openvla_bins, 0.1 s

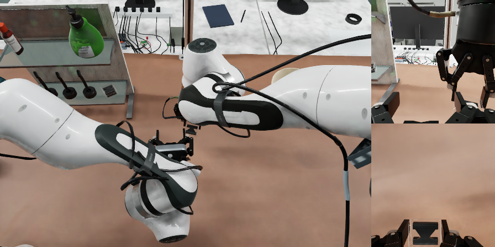R 26 5 855, -4 54 84, 98 20 -8, 51. L -50 24 801, -5 -73 68, 100 -6 2, 85. Camera 887, 1 -53 -85

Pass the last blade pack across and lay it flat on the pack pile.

127 127 127 128 127 126 31 135 131 125 128 130 131 240
